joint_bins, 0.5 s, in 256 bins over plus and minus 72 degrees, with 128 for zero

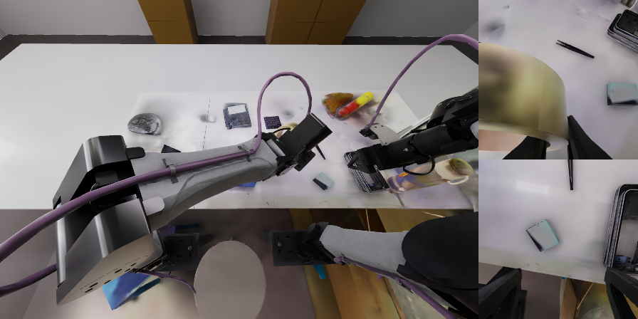R joints -43 86 74 -73 -8 -53, 219 -400 171, 17 4 -99, 18 -98 0, 72. L joints -60 110 81 -14 -7 -9, 282 -217 150, 46 -56 -69, -75 -66 3, 17. Camera 53 -6 550, 44 -3 -90, -3 -100 2

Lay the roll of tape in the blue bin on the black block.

128 128 128 128 128 128 205 137 148 178 49 137 91 0
